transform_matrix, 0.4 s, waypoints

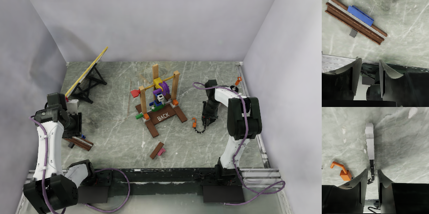R 288 -272 16, 1 0 -100, -22 -97 0, 19. L 162 358 148, 30 9 -95, 11 -99 -6, 35. Camera -180 -11 963, 51 -2 -86, -1 -100 1
right matrix: 0.975 -0.223 0.014 0.288 -0.223 -0.975 0.000 -0.272 0.013 -0.003 -1.000 0.016; gripper: 0.019
left matrix: 0.949 0.107 0.295 0.162 0.085 -0.993 0.085 0.358 0.302 -0.056 -0.952 0.148; gripper: 0.035

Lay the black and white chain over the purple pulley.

right matrix: 0.975 -0.221 0.016 0.288 -0.221 -0.975 0.000 -0.272 0.015 -0.004 -1.000 0.016; gripper: 0.000
left gripper: 0.036
